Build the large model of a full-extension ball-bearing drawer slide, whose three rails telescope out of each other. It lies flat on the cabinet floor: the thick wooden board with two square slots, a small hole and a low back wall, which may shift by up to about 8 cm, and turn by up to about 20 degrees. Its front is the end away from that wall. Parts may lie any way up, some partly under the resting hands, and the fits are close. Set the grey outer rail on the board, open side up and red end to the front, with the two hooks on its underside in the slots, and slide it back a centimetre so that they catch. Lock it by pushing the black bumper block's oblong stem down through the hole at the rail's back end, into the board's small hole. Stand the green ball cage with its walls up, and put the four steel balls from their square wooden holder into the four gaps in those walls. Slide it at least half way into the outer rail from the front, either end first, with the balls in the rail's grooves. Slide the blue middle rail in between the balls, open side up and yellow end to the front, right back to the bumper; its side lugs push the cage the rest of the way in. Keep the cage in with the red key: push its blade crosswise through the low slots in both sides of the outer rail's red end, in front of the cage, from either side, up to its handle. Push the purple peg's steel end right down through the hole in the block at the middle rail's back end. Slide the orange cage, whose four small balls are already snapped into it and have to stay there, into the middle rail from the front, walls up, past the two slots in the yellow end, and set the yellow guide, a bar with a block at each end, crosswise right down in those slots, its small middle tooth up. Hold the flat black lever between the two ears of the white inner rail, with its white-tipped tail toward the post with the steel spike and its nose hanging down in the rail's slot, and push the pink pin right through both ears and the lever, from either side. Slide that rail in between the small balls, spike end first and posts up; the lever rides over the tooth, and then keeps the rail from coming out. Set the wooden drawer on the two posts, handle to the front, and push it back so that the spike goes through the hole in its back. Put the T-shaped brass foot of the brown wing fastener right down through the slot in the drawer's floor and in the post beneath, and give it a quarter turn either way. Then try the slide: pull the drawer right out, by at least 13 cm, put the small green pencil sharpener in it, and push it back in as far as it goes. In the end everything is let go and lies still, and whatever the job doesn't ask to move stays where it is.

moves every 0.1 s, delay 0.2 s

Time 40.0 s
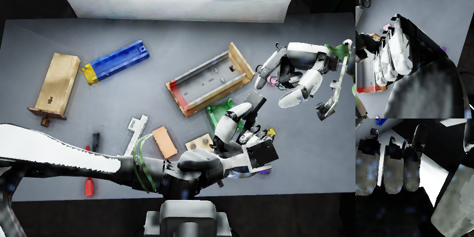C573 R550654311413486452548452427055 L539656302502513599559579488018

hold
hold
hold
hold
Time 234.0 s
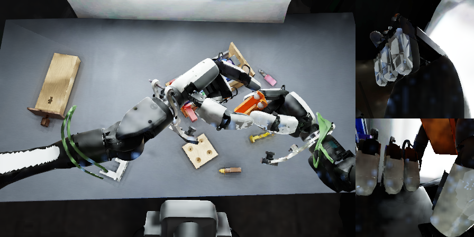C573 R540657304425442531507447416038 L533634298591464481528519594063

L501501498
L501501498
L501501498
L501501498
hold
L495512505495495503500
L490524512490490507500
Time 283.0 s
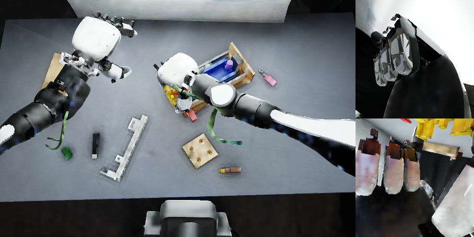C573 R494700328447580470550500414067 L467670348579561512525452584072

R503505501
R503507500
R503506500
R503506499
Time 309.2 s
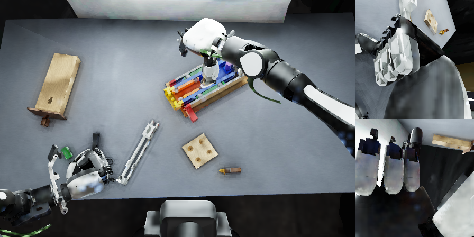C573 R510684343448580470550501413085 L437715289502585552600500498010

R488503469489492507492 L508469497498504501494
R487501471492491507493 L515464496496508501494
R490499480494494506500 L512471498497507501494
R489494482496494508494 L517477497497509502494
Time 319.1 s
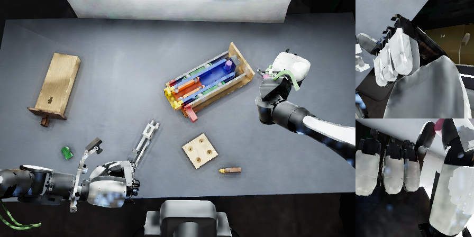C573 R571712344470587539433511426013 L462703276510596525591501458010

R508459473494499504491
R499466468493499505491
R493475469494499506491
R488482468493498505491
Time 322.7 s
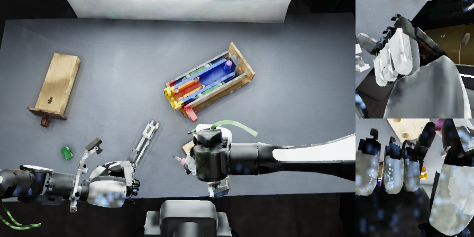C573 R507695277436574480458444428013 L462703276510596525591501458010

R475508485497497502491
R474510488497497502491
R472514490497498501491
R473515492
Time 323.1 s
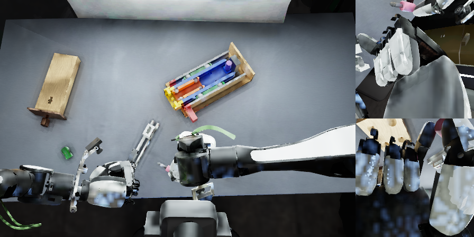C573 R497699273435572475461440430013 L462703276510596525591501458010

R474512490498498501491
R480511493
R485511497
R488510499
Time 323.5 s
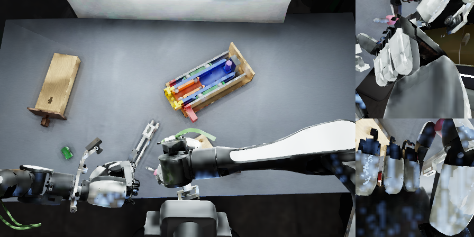C573 R489704271435571473461438431013 L462703276510596525591501458010

R490507500
R491506500
R492506500
R493506499
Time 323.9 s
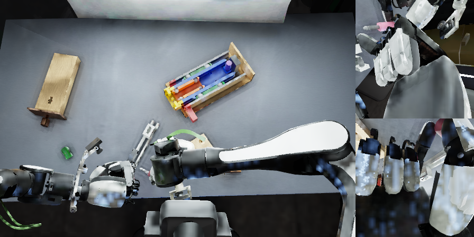C573 R485707270435571473461438432013 L462703276510596525591501458010

R493506499
R494505499
R496503499
R498501499
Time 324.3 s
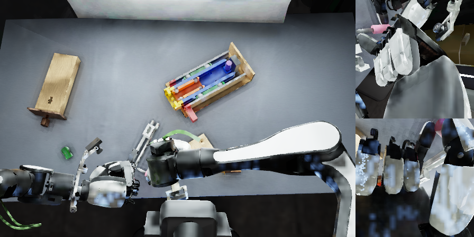C573 R483709271435571472461438432013 L462703276510596525591501458010

hold
hold
hold
L500502499501499499495
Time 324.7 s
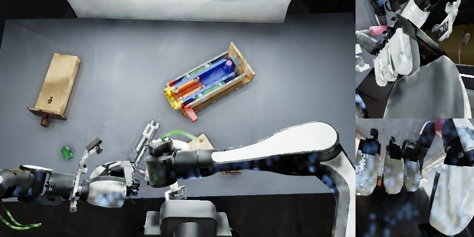C573 R482709271435571472462438432013 L462703276510596525591501458010

L500504498502499497495
L500506497
L501507496
L501505498
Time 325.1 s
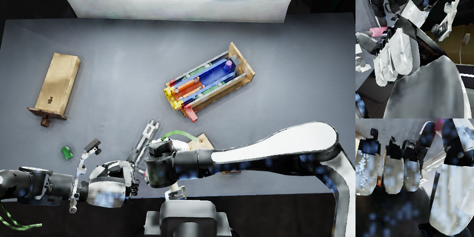C573 R482709270435571472462438432013 L462704276512595528591501458010

L500504499
L499503499
hold
hold
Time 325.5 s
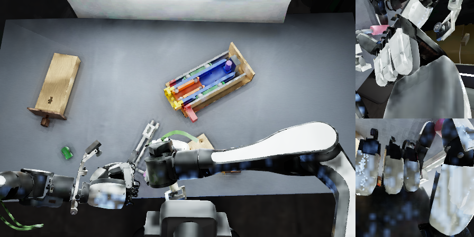C573 R482709270435571472462438432013 L462705276513595527591500458010

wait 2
R501501501502500501491 L501501499501499500495
R501501502503500503491 L501503498
R502501501 L502504497
R503500501 L502503497
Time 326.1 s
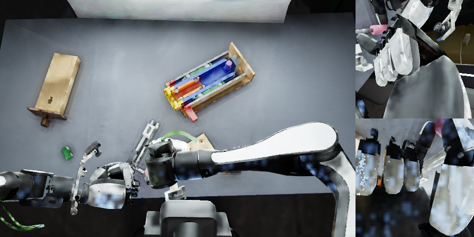C573 R481710271434570474463439431013 L462706276513595528591500459010

R502500503 L500502498
R502500502
R501500501 L499501500
L498502500
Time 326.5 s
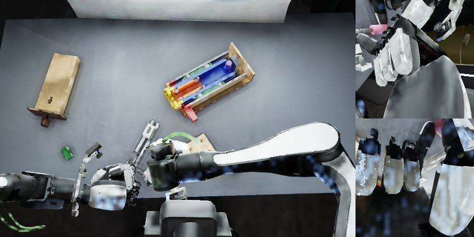C573 R481710270433569474464439430013 L462706275513595528591500459010

L499502500
L500502500
L500502499
L500503499501499501495
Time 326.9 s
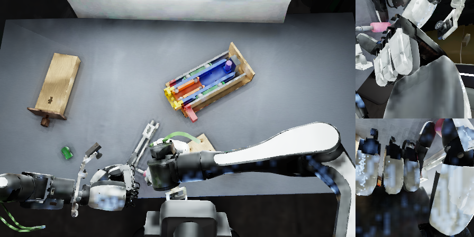C573 R482710271433569474464439430013 L462707275513595528591500459010

L499505499
L500506500
L500507499
L499507499
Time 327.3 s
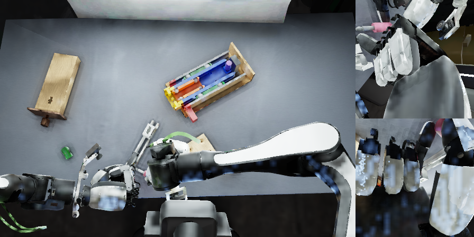C573 R482710271433569474464439430013 L462708275512595529591500459010

L499506499
L500505500
L500503500
hold
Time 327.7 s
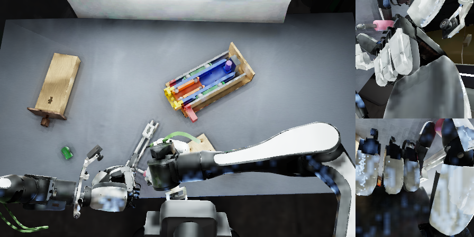C573 R482710271433569474464439430013 L462710274512595528591500459010

hold
hold
R500499501496502501491
R500499502492504503491
R498499503494503502491
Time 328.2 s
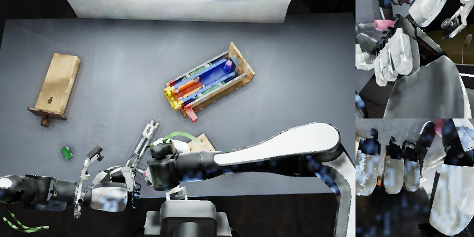C573 R482710271433569474464438430013 L462711274512595528591500459010

R497499504
R496499501
R497499499
R498500498
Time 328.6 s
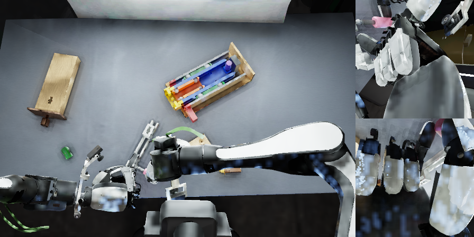C573 R482710272431567473462434435013 L462711274512595528591500459010

R498500498
R498499498
R498499498
R499500498
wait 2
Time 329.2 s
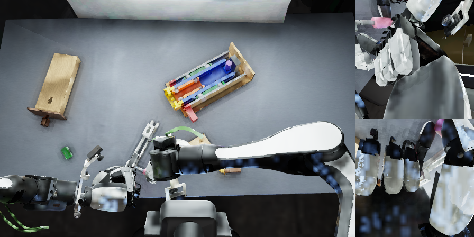C573 R481710272431566472463434435013 L462711274512595528591501459010

hold
R499500499
R498500499 L500501500
R496500500
R496500501
R496500502
R496500502
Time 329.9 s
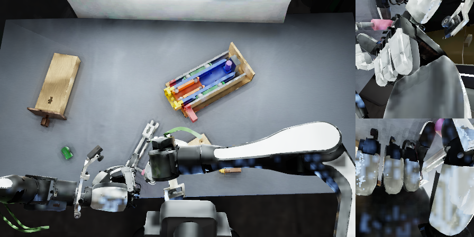C573 R480710272431566472463433435013 L462711274512595528591501460010

R496500503497500503491 L501500500
R496500503493500504491 L502500501
R496500504499501502491 L501501500
R497500504506501498491
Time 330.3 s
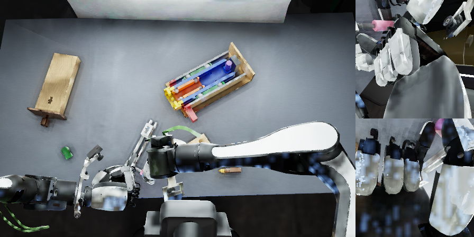C573 R479710271430564469464431437013 L461711275511595529592502460010

R498500502509500496491 L501500498
R498499501509500495491 L501499497
R498499501503499499491 L501499498
R497500502496499503491 L501499500
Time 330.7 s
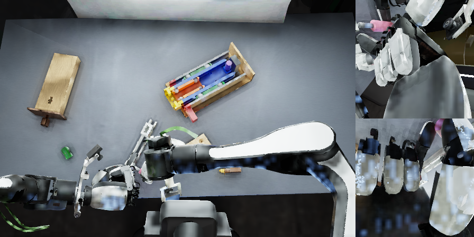C573 R478710272431567473462435435013 L461711275511595529592502460010

R497500504492500505491
R496499504491501506491 L501500501
R496499506499502502491
R496499506507502499491 L501500499
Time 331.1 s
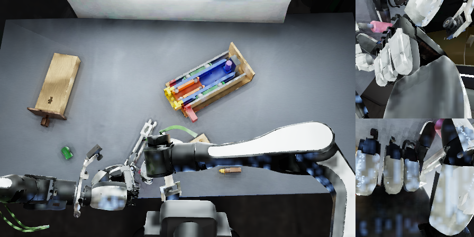C573 R478710272431565468464431437012 L461711275511595529592502460010

R497499504506500498491 L501500498
R497499502503499499491 L501500497
R497499502 L501500498
R498499502 L501500498
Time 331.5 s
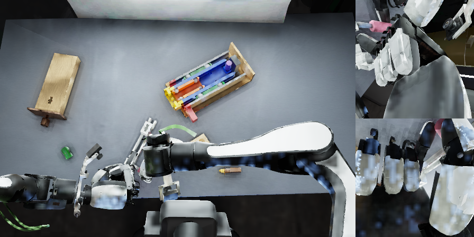C573 R477710273431566471462432437012 L461711276510595530592502460010

R498499502 L501500498
R498499502 L501500498
R498499502 L501500498
R498499502 L501500498
R498499502
R498499502
R498499501
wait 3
R501500501500498501492
R504500501500496501492
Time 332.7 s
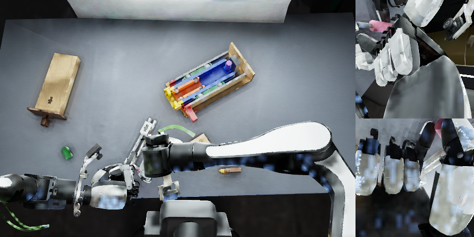C573 R477710273431567471462433436012 L461711276510595530592502460010

R504500502500494501492 L501499499
R504500502500493500492
R502500501500496500492 L501500501
R501499500 L501500502
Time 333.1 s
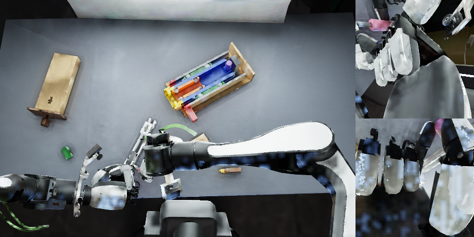C573 R478710273433566467467433433012 L461711276511595530592502460010

R501499500495500502492 L500500501
R501498501492500503492 L499501500
R500499503497502501492
R500500503504502498492 L499500500
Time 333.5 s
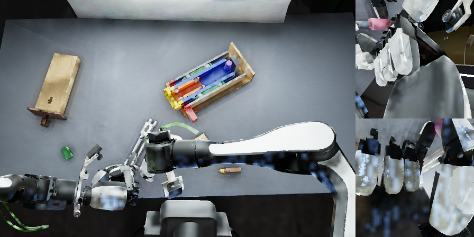C573 R478710273433565463470431434012 L461711275511595529592502460010

R500501501508500496492 L500499500
R499502499510500495492 L500499500
R499501498502500499492 L501499500
R499500497495499502492 L501500500
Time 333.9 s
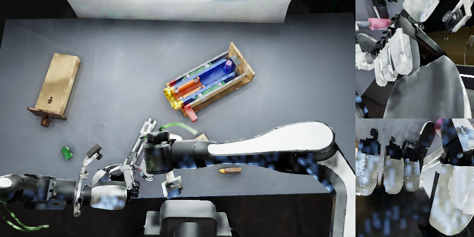C573 R478710274434568467468435431012 L461711276510595530592502460010

R500499499490500504492 L501501499
R500498500489501504492 L500502498
R500499501497501501492 L500501498
R500501502504501498492 L500500498
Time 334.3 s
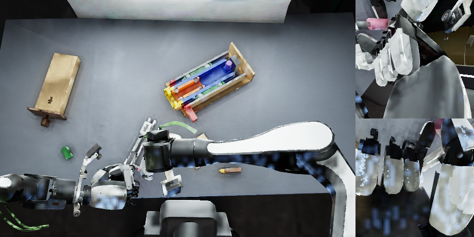C573 R478710274433565463470432433012 L461711276511595530592502460010

R499501500504500498492 L500500499
R498500499 L500501500
R500501498
hold
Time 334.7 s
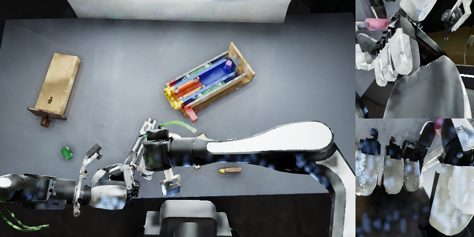C573 R477710275434566465469433433012 L461711276511595530592502460010

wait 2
R499500498
R499500498 L501501500
R499500499496500502492 L501502500
R498500500493500504492 L500502499
R498500502498501501492 L500501498
R498500502504501498492 L500500498
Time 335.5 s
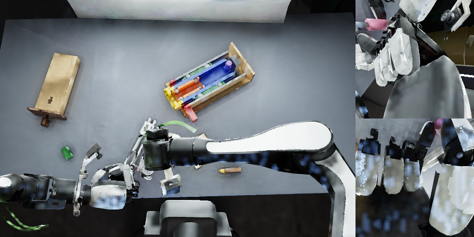C573 R477710274433565463470431434012 L461711276511595530592502460010

R497500501508500497492 L501500499
R496500501510500496492 L501499499
R496500501503500500492 L501500500
R495499501495499503492 L502500500
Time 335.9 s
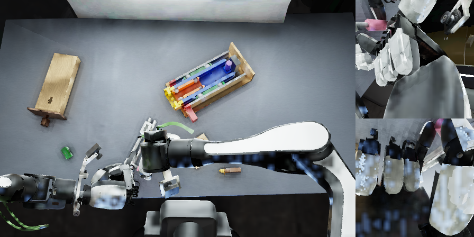C573 R477710274435568467467435432012 L461711276511595530592502460010

R495499503495500504492 L501500499
R494498504498501503492
R494498504
R493498505
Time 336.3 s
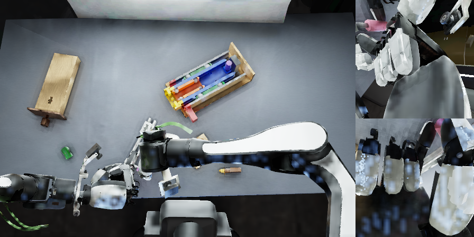C573 R477711274435567464468433433012 L461711276511595530592502460010

R493498504
R493497504
R493497504
R493497504
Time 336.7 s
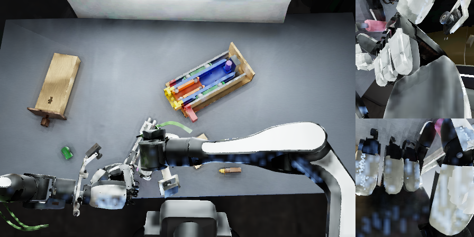C573 R477711274436567464468433433012 L461711276511595530592502460010

R493497504
R494497504
R493497504
R493497504
R494497504
R493497504
R493497504
R493497504
R493497504
R496496504
R498494504
R497494505496501504492 L501501500
R496494506492501506492
R494495506499502503492 L500502500
R494496506507502500492 L499502500
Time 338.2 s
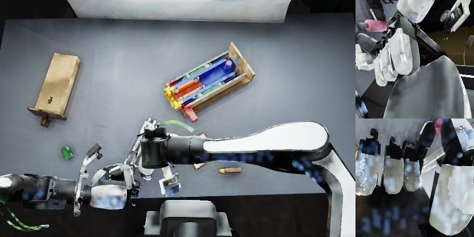C573 R477710274435565461469430436012 L461711276511595530592502460010

R493495506512500498492 L499501499
R493495505513499497492
R492496505504499501492 L500500499
R491496505495500505492 L500499500
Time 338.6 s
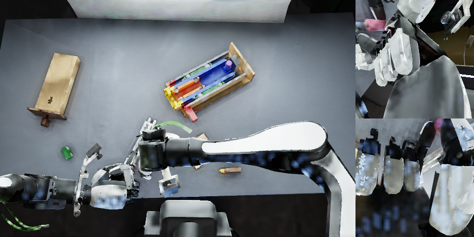C573 R477710275436569467466436432011 L461711276511595530592502460010

R491496506495501506493 L500500500
R491496506499501505493 L500501500
R491496506501501504493
R491496505501501504493
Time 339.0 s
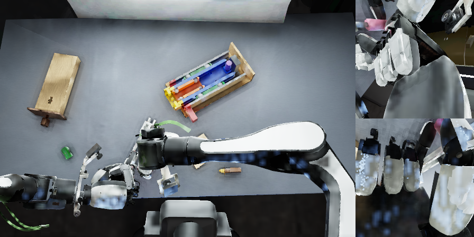C573 R477710275437569464466434433011 L461711276511595530592502460010

R491496505501501504493
R491496505501501504493
R491496505501501504493
R492496505501501504493
R492496505501500504493
R492496505501500503493
R492496505501501503493
R492496504501501503493
R492496504501501503493
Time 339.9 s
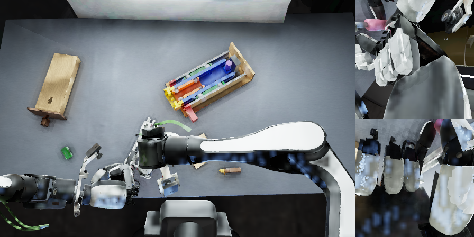C573 R477710275436568464466433433011 L461711276511595530592502460010

R492496504501500503493
R492496504501500503493
R492496504501500503493
R492496504501501503493
R495497504501501503493
R497497503501500503493
R499497502501500503493
R500498502501500503493
R502499501
R503499501
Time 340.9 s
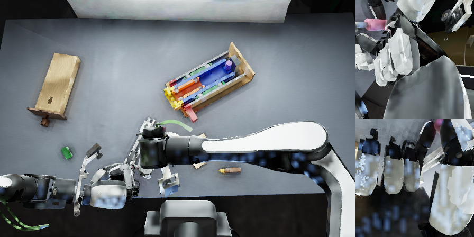C573 R477710275435567464467433433011 L461711276511595530592502460010

R503499501
R502499501
hold
hold
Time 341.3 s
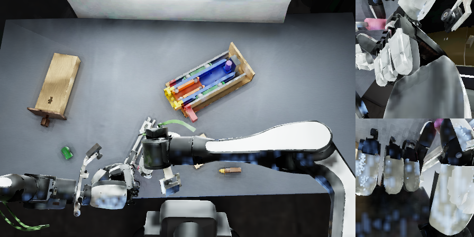C573 R477710275434566465469433433011 L461711276511595530592502460010

hold
R501500501496500502493
R500500501491500504493 L500500501
R500500502497501501493 L500500501
R498500502506502497493 L499501500
R498500501511501495493 L499500499
